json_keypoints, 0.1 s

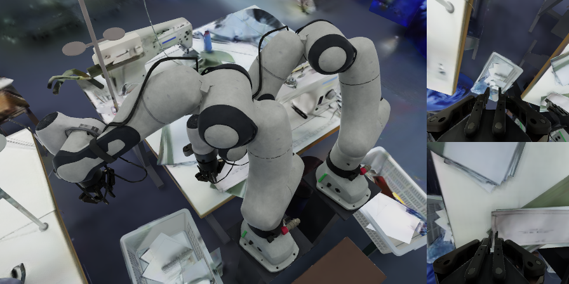R 269 223 34, -14 -10 -99, 0 -99 10, 8. L 342 603 192, -23 -10 -97, 40 -92 0, 25. Camera -240 572 1121, 49 -34 -80, -57 -82 -1
{"right": {"points": [285.2, 235.2, 151.9, 268.7, 237.4, 32.2, 268.7, 209.1, 35.1]}, "left": {"points": [369.6, 615.9, 307.6, 350.9, 582.7, 191.6, 332.6, 624.2, 191.5]}}

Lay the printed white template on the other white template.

{"right": {"points": [286.4, 230.1, 154.0, 274.0, 227.4, 34.2, 274.3, 207.0, 36.4]}, "left": {"points": [369.5, 615.9, 307.6, 351.0, 582.4, 191.6, 332.5, 624.5, 191.5]}}
